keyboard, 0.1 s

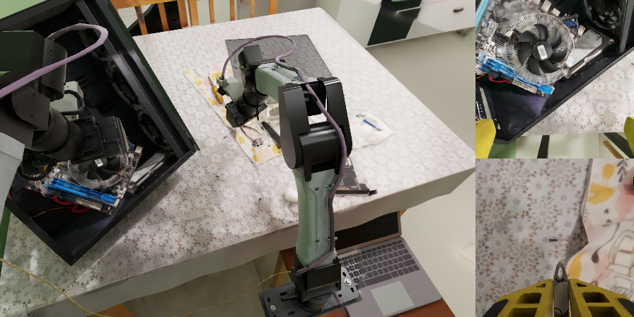R -8 622 632, -34 89 30, 72 4 69, 11. L -264 404 335, -13 87 47, 95 -2 30, 94. Camera 719, 0 78 62, 100 1 0

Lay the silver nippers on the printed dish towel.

R> d2 f6 w15 e6 x2
